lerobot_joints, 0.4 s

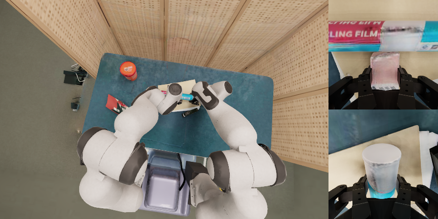R joints 16 35 -6 -113 48 141 15, 589 -90 29, -1 42 -91, -100 -1 0, 44. L joints -2 29 -18 -124 17 151 -78, 526 48 32, 0 -1 -100, 2 -100 1, 40. Camera 313 76 1003, 16 2 -99, 16 -99 0
{"right_j1.pos": 15.6, "right_j2.pos": 34.6, "right_j3.pos": -5.8, "right_j4.pos": -113.0, "right_j5.pos": 48.5, "right_j6.pos": 141.2, "right_j7.pos": 14.9, "right_grip.pos": 52, "left_j1.pos": -2.2, "left_j2.pos": 29.4, "left_j3.pos": -17.7, "left_j4.pos": -123.5, "left_j5.pos": 16.7, "left_j6.pos": 150.6, "left_j7.pos": -78.2, "left_grip.pos": 47}

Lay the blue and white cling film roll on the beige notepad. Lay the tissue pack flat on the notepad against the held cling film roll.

{"right_j1.pos": 15.7, "right_j2.pos": 34.7, "right_j3.pos": -5.8, "right_j4.pos": -113.0, "right_j5.pos": 48.6, "right_j6.pos": 141.4, "right_j7.pos": 14.9, "right_grip.pos": 4, "left_j1.pos": -2.5, "left_j2.pos": 30.5, "left_j3.pos": -17.2, "left_j4.pos": -121.7, "left_j5.pos": 17.0, "left_j6.pos": 149.8, "left_j7.pos": -78.0, "left_grip.pos": 0}
